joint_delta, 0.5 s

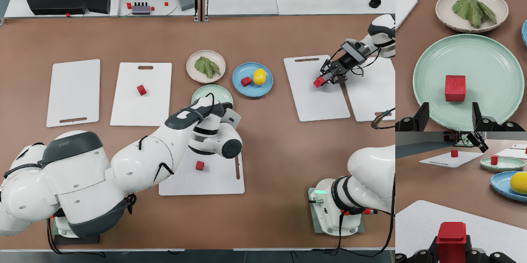R joints -44 69 34 -69 9 79 -137, 535 -564 56, -48 78 -40, 85 52 0, 32. L joints -106 43 38 -110 31 145 -112, 350 -30 74, 66 13 -74, 18 -98 0, 55. Camera -92 26 1038, 36 1 -93, -1 -100 -1

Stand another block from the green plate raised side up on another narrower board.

R507523496525494500497468 L504509497508498502499501
